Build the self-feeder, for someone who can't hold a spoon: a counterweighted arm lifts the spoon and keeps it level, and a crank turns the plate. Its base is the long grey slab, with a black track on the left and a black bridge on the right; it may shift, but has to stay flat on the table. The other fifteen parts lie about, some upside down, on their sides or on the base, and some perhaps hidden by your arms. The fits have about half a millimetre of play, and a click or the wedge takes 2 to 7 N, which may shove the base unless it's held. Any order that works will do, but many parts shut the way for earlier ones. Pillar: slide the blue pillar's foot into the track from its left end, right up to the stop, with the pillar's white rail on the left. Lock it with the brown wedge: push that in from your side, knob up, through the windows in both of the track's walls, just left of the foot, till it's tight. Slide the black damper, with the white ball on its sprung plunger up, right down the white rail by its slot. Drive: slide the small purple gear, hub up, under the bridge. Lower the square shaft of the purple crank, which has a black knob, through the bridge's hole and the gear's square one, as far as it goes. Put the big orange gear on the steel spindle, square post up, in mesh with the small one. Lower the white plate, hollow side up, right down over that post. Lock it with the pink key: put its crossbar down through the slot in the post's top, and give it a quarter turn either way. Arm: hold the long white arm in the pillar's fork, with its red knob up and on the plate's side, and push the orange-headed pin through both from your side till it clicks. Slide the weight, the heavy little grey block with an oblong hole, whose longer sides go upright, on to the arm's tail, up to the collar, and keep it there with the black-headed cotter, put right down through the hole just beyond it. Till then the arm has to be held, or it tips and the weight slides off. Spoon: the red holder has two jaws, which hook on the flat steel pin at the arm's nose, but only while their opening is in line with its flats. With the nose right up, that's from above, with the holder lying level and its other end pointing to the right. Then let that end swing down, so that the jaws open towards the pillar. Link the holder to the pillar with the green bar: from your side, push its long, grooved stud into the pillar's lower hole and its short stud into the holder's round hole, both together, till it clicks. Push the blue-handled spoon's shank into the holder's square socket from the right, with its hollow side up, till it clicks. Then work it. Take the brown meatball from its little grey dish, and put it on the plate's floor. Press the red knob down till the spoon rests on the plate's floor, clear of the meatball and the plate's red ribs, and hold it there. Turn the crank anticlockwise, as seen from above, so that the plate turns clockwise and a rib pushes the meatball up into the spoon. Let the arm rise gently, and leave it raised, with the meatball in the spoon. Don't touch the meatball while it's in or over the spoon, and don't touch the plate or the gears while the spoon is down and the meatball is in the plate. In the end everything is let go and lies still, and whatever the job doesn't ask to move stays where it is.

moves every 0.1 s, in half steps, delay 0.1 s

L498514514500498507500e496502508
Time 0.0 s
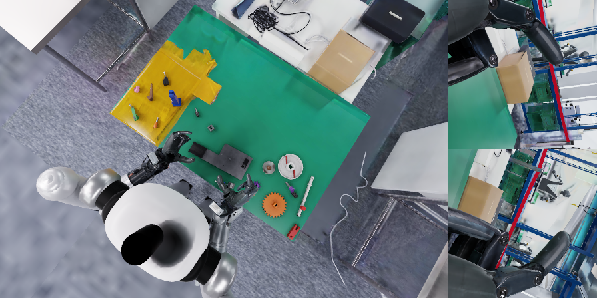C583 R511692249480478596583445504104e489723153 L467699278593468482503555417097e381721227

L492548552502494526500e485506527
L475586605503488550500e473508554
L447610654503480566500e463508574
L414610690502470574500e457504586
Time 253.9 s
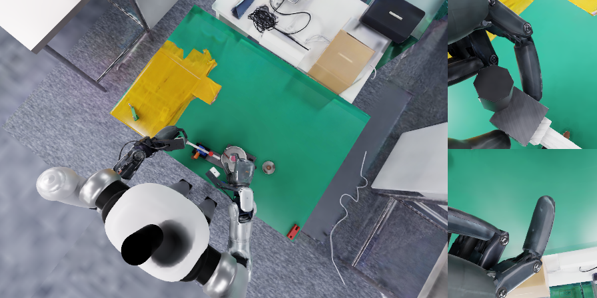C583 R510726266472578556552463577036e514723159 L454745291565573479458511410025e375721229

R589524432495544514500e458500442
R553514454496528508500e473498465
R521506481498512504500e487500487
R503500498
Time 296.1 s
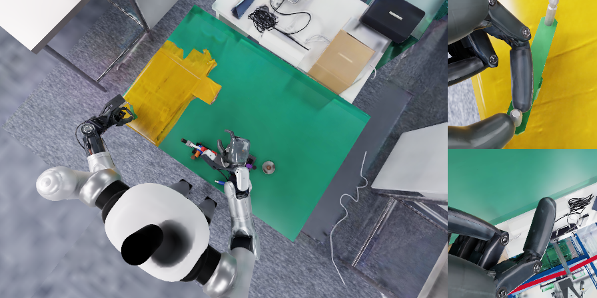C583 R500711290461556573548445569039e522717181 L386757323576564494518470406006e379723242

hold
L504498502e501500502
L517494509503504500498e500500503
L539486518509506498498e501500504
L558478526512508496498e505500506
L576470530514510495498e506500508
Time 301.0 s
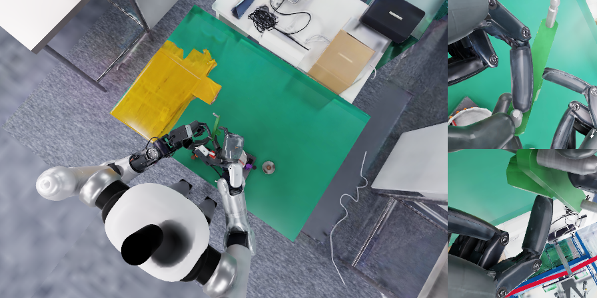C583 R494710294461556573550446568026e517717185 L487704288595513470468516407005e386723250

R498500501502500499489
R500500500502500499494
R500500500500500500494e508498501
R500500500500500500494
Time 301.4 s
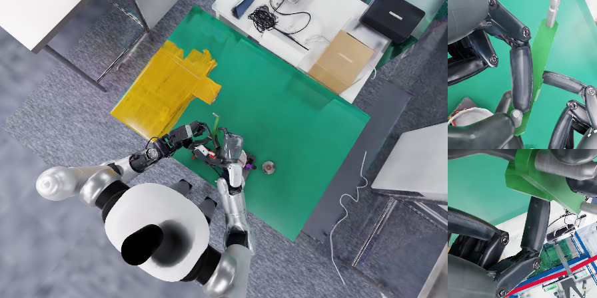C583 R494710294461556573550446568020e517717185 L487704288595513470468516407005e386723250

R500500500500500500504
hold
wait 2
L500502500500500500521
L500502500500500500521
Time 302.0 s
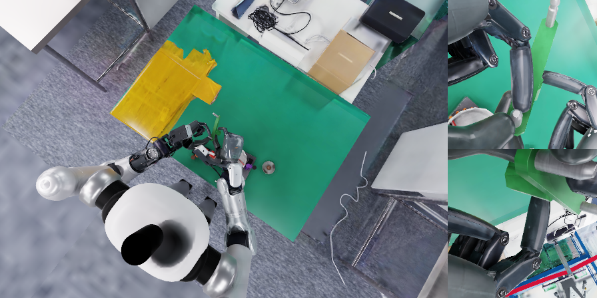C583 R494710294461556573550446568020e518717185 L487704288595513470468516407006e386723250

L500502500500500500514
hold
hold
hold
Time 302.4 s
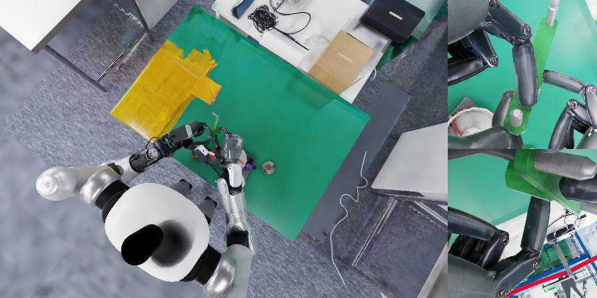C583 R494710294461556573550446568020e518717185 L487704288595513470468516407019e386723250

hold
L494502502
L491502505
L488502507
L489502506
L489504506
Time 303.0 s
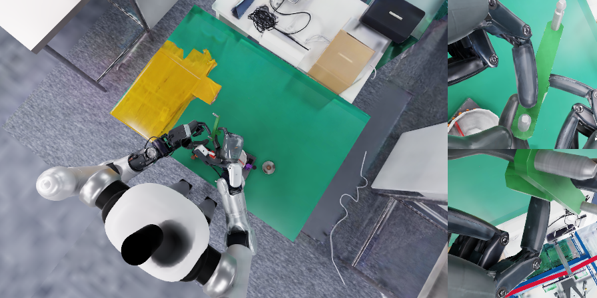C583 R494710294461556573550446568020e518717185 L485704289595513470468516407019e384723250

L491502505
L492502503
L492500503500500500540
L491502505500500500540
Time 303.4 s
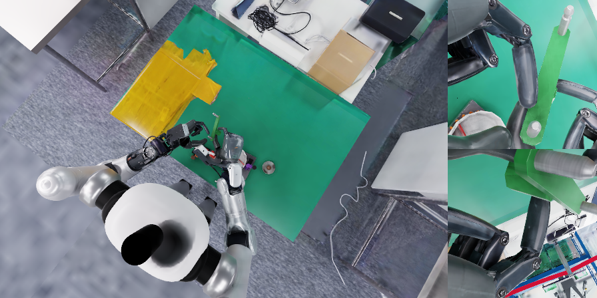C583 R494710294461556573550446568020e518717185 L483705289595513470468516407028e383723250

L491502505500498500540
L491502505500500500525
L491502505500500500515
L491502505500500500505
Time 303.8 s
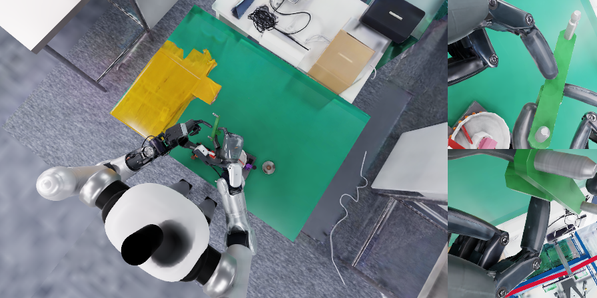C583 R494710294461556573550446568020e518717185 L482706290595513470468516406075e381723250

L491502505
L491502505
L494500502
hold
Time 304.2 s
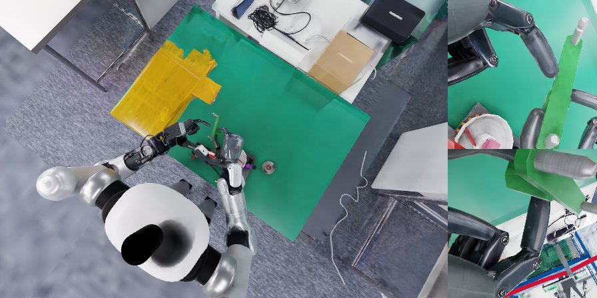C583 R494710294461556573550446568020e518717185 L480706291595513470468516406076e380723250

hold
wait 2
L481542492507504512500e475498497
L436632469520516540500e420490491
L390702446525528562500e379478487
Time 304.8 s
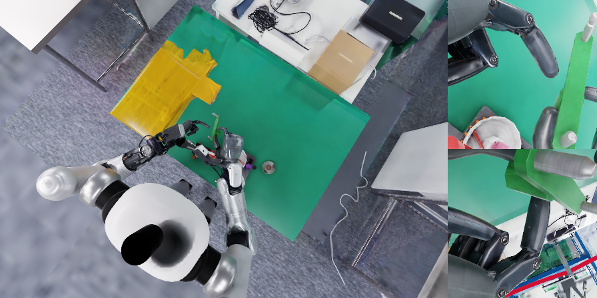C583 R494710294461556573550446568020e518717185 L477713289592521468464518408076e376723250

L394674448517526555500e399476490
L446580473505512526500e452486494
L488516494
hold
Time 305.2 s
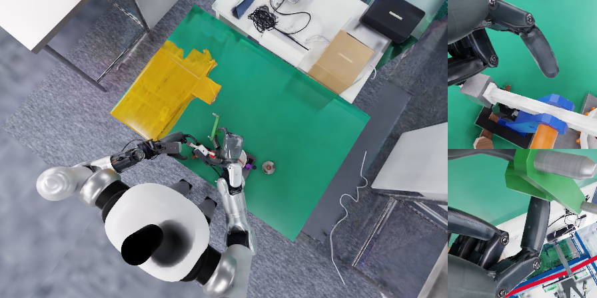C583 R494710294461556573550446568020e518717185 L462739281577549460448514416076e360720248

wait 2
L506502498
L513506497
L515508496
L515506496
L513506497
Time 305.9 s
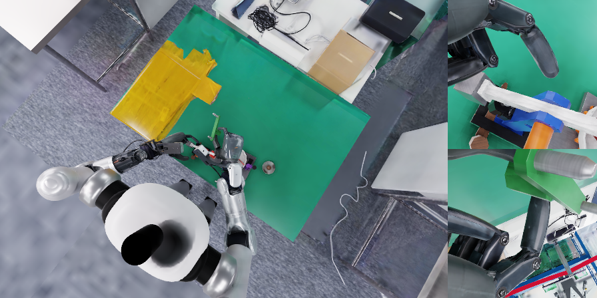C583 R494710294461556573550446568020e518717185 L464740281577549460448514416076e362720248

L513506497
L510504497
L510504497
L510504497
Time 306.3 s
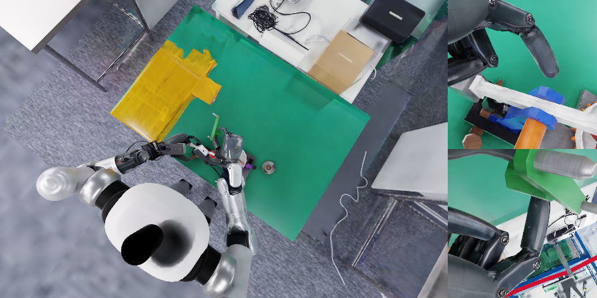C583 R494710294461556573550446568020e518717185 L466741280577549460448514416076e364721247

L510504497
L510502497
L509504498
L507502500
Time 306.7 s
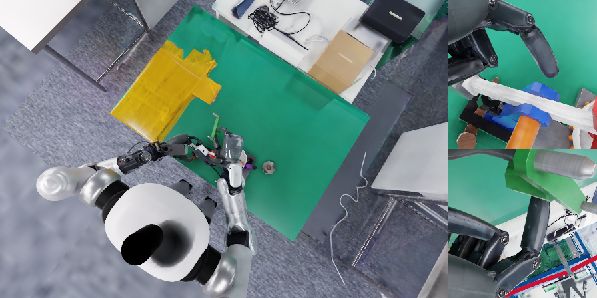C583 R494710294461556573550446568020e518717185 L467742280577549460448514416076e365721247

L507502500502500499489
L509502498502500499489
L510504497500500500495
L510504497
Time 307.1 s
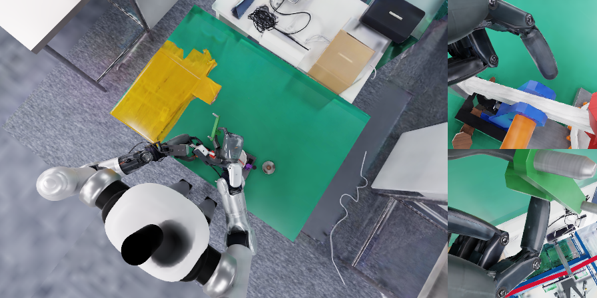C583 R494710294461556573550446568020e518717185 L469743280578549460448514416070e366721247

L510504497
L506502498
L504502499499500498489
L504502499500500500489
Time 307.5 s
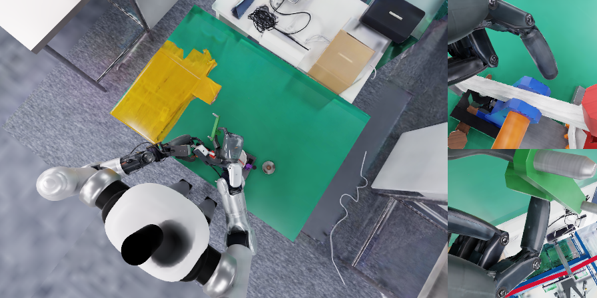C583 R494710294461556573550446568020e518717185 L470743279578549460448514416067e367722247

L503502500500500500484
L503500500502500499489
L502500499502500499495
L502500499500500500495
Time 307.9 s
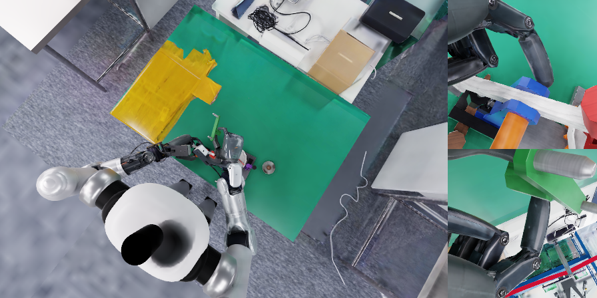C583 R494710294461556573550446568020e518717185 L470744279578549460448514416054e368722247

L502500499500500500495
L502500499500500500505
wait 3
R510504493500500503500
R516508485498500504500
R521512479499500506500
R520512480498500507500
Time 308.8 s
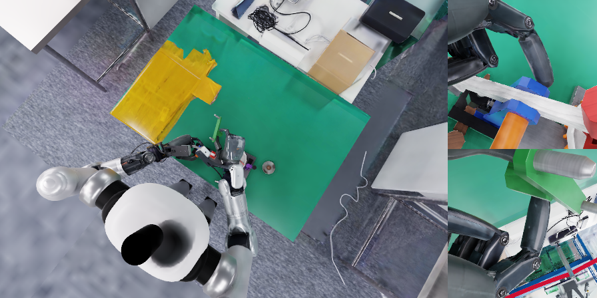C583 R496711292460555573551447568020e519717183 L470744279578549460448514416054e368722247

R521512479498500507500
R520510480496498505500
R520512480496498505500
R516508485
